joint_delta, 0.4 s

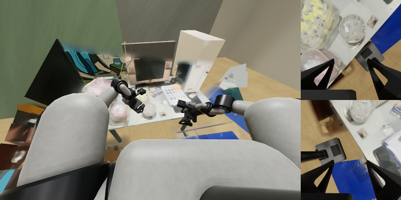R joints -11 88 -31 -148 33 41 -25, 368 -150 136, 18 45 -88, 93 -37 0, 89. L joints -13 47 -18 -134 68 89 20, 431 150 158, 23 -20 -95, -64 -77 0, 89. Torso joints 635. Base. Camera 62 58 619, 69 0 -72, 0 -100 0

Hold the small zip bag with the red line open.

L500500500500500500500499 B520498500
